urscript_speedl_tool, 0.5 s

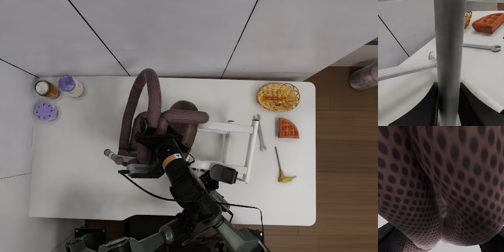R -96 762 59, -41 61 68, -73 -66 16, 68. L 97 1041 -84, 51 30 80, 71 38 -60, 18. Camera 1171, 0 100 8, 100 0 0

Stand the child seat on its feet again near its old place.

speedl(in_tool([-0.044, 0.028, -0.075, -0.22, -0.10, 0.30]), a=5) # right
rq_move(182) # right
speedl(in_tool([-0.025, -0.065, -0.066, -0.09, -0.09, 0.36]), a=5) # left
rq_move(255) # left
